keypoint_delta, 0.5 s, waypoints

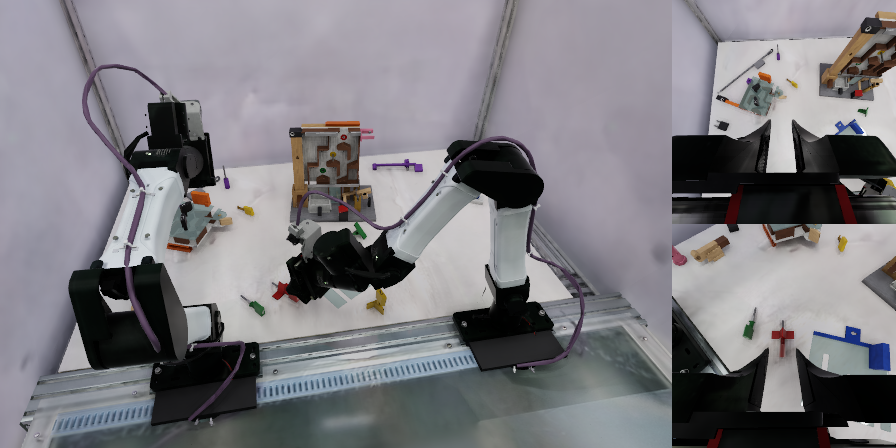R -85 662 611, -75 41 51, 56 0 83, 41. L -282 460 722, -11 44 89, 99 -1 12, 31. Camera 727, 0 63 77, 100 0 0

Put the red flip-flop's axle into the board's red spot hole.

R500503497505501507501501499 L500500500504500501496500499
